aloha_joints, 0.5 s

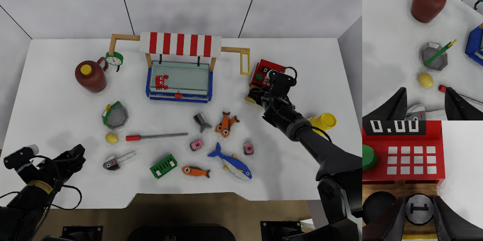R joints 10 109 -62 -57 25 81, 450 -304 29, 56 -24 -79, -39 -92 0, 28. L joints -11 44 -34 5 38 -40, 238 274 170, 70 -10 -70, 29 -87 41, 38. Camera 127 2 757, 31 -1 -95, -2 -100 0
[-0.191, 0.762, -0.595, 0.087, 0.666, -0.706, 0.38, 0.169, 1.895, -1.084, -0.990, 0.432, 1.418, 0.28]

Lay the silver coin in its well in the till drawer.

[-0.191, 0.762, -0.595, 0.087, 0.666, -0.706, 0.39, 0.171, 1.890, -1.089, -0.978, 0.438, 1.407, 0.43]
